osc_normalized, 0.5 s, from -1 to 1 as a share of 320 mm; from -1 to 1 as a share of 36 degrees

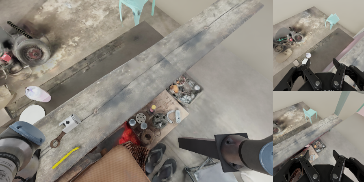R 371 -555 423, 49 -1 -87, 1 -100 1, 88. L 375 545 408, 45 -3 -89, -3 -100 2, 88. Camera 110 -5 646, 32 -5 -95, -6 -100 3

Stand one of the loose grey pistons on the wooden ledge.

[-0.081, 0.154, -0.177, 0.000, 0.000, 0.000, -1.00, 0.000, 0.000, 0.000, 0.000, 0.000, 0.000, -1.00]
